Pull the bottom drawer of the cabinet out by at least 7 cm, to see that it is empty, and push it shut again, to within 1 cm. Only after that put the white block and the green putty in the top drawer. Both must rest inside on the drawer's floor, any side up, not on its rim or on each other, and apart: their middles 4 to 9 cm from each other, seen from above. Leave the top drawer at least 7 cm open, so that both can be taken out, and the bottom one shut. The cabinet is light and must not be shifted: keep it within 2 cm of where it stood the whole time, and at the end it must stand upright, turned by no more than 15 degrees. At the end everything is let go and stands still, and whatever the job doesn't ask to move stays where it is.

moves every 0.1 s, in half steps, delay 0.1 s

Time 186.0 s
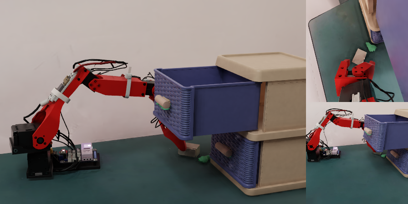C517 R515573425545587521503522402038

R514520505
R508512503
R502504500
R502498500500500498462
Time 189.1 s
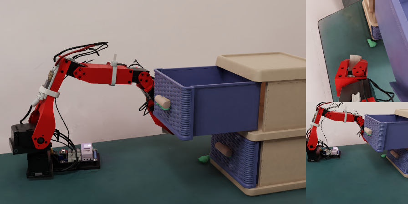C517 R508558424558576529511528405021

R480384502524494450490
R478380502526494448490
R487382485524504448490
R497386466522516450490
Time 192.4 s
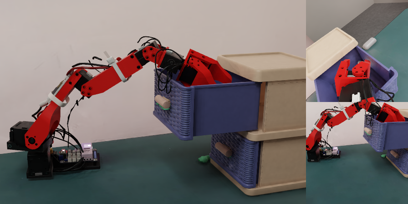C517 R523537392593535487475532409028

R461448531448470492500
R465472541448466498500
R459488561444454499500
R450492576440442499500
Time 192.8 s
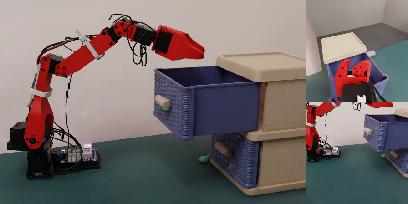C517 R515529400596528498500491400028

R445496584438434497500
R445496586437426491500
R450504578435428483500
R452512568436430477500
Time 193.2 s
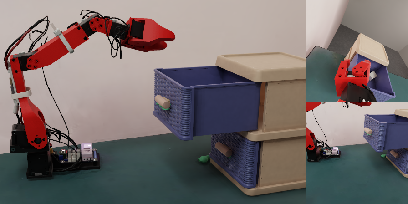C517 R505528417590529533544443430028

R464534549430442476500
R473548532424450470500
R485568511418462471500
R494578496416472467500
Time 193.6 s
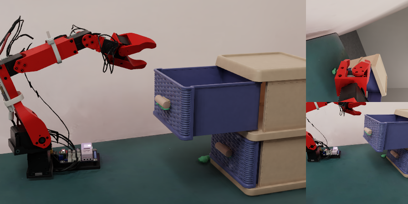C517 R499540425581535547538408504028

R497588492416472471500
R496588494416470475500
R499588492414468477500
R501592492413468479500
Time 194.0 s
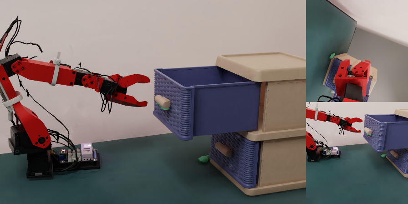C517 R499554424582539542508420560028

R519580486417476483500
R536570479419482487500
R556552472427488490500
R573538468433492491500
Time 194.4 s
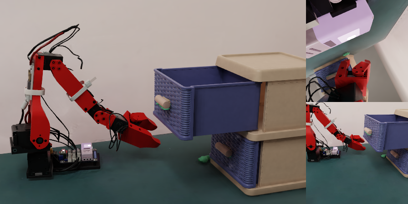C517 R506569420583550527487471595028

R560524473450492494500
R540518481468494499500
R519510493486496499500
R504506498
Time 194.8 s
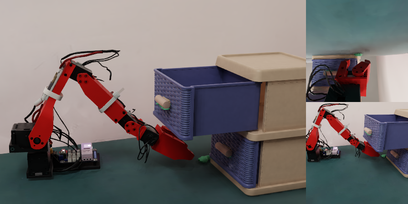C517 R516572416584552517482498598028

hold
hold
hold
R507508511500496504500
R516510519500492502500
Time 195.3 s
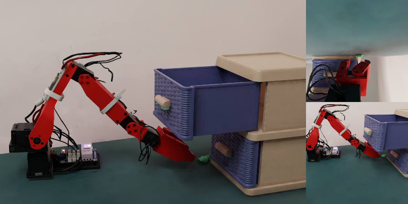C517 R517573416584552516482498598028

R522514520498492502500
R525516518498494504500
R514514519500492502500
R502512520500492500500
